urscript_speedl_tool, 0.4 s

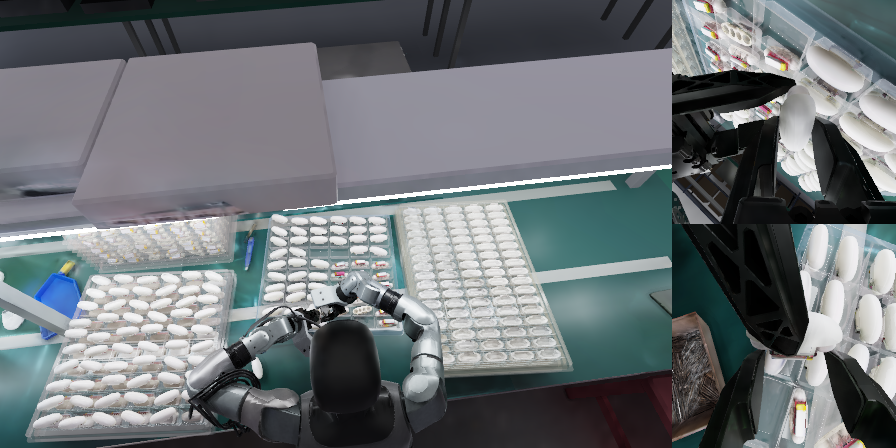R -69 980 371, -62 76 -20, -32 -2 95, 43. L -89 968 357, 40 78 48, -80 55 -24, 22. Camera 1079, -2 82 57, 100 3 0

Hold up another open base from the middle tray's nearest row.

speedl(in_tool([-0.023, 0.000, -0.031, 0.00, -0.01, 0.00]), a=5) # right
rq_move(122) # right
speedl(in_tool([0.000, 0.000, 0.000, 0.00, 0.00, 0.00]), a=5) # left
rq_move(205) # left
